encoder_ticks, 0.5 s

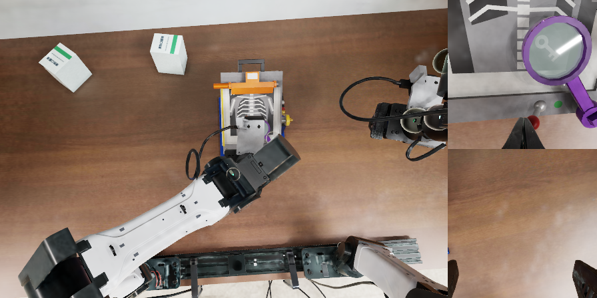R joints -17 74 75 -71 -1 -3, 267 -327 240, 34 -8 -94, -26 -97 -1, 80. L joints -58 91 65 -35 -24 -48, 260 -40 158, 57 -18 -80, -12 -98 13, 0. Camera 61 30 791, 31 -1 -95, -7 -100 -1
1852,2893,2900,1242,2031,2018,80,1388,3082,2782,1654,1777,1507,0

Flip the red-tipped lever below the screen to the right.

1852,2893,2900,1242,2031,2018,80,1403,3093,2766,1666,1790,1519,0
